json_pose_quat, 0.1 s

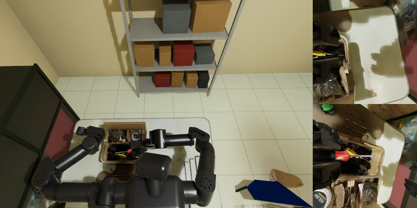R 329 193 140, 3 66 -75, 97 16 19, 32. L 340 413 234, 2 21 -98, 99 -16 -1, 32. Camera -112 -24 1392, 57 2 -82, 0 -100 -2
{"right": {"position": [0.329, 0.193, 0.140], "rotation": [0.205, -0.579, -0.735, -0.288], "gripper": 0.032}, "left": {"position": [0.340, 0.413, 0.234], "rotation": [0.075, -0.756, -0.645, -0.078], "gripper": 0.032}}

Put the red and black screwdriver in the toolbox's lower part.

{"right": {"position": [0.328, 0.193, 0.115], "rotation": [0.211, -0.576, -0.739, -0.280], "gripper": 0.000}, "left": {"rotation": [0.074, -0.756, -0.645, -0.078]}}
